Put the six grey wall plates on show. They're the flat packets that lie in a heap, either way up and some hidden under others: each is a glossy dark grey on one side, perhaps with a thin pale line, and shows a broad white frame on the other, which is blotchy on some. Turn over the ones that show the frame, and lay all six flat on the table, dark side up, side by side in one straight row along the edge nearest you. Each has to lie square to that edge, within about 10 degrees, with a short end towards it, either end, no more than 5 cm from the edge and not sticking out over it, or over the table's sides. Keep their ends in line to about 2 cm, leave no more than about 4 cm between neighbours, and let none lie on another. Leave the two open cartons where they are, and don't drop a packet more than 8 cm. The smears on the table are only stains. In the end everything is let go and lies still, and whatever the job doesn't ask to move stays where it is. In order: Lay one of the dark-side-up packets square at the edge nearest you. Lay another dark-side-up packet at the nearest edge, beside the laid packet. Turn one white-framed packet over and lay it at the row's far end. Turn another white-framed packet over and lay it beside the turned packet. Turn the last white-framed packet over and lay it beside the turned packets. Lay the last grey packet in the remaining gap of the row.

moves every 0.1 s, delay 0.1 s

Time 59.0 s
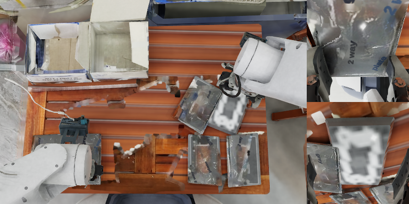C577 R554740315502600504592500460099e592620273 L456745262497600499600503501072e395662218

R502512502496500501500 L500503500
R502512500496500500500 L500503500
R502507500
R501506499 L500502500e504504494
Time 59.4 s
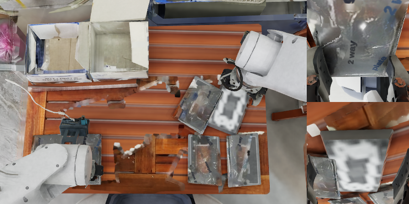C577 R555743316501600500592499460099e589623274 L456746262497600499600503501072e396662218

R500507498 L500502500e504504493
R500509498 L501502499
R500508498 L500502500
R500507498 L500502500
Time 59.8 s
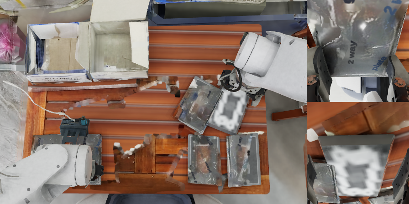C577 R555746316501600500592499460099e588624275 L456747262497600499600503501072e397663216

R500507498 L500502500
R500504498500500500460 L500501500500500500515
R500502498500500500460 L500501500500500500515
R500501498500500500460 L500500500500500500512
